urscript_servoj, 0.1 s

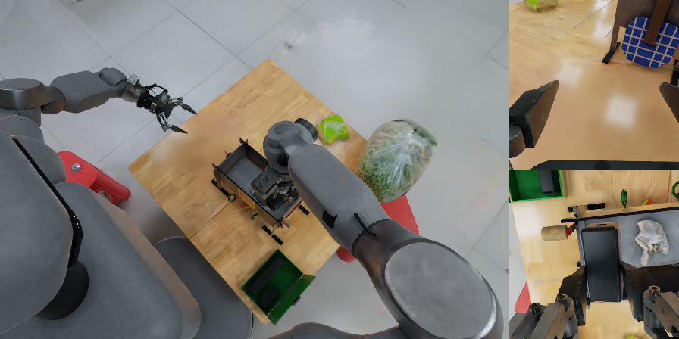R joints 53 68 -95 103 6 19 -61, 400 -38 277, 0 -4 -100, -7 100 -4, 33. L joints 43 -27 20 -47 -64 -35 74, 403 412 123, 42 -82 -38, -88 -48 5, 87. Camera 171 -177 1111, 26 28 -93, 73 -68 0
servoj([0.9200, 1.1949, -1.6574, 1.8031, 0.1069, 0.3329, -1.0673]) # right
rq_move(160) # right
servoj([0.7481, -0.4785, 0.3533, -0.8279, -1.1117, -0.6171, 1.2861]) # left
rq_move(4) # left

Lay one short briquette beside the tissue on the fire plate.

servoj([0.8570, 1.2298, -1.6456, 1.7455, 0.0729, 0.3303, -1.0478]) # right
rq_move(190) # right
rq_move(1) # left
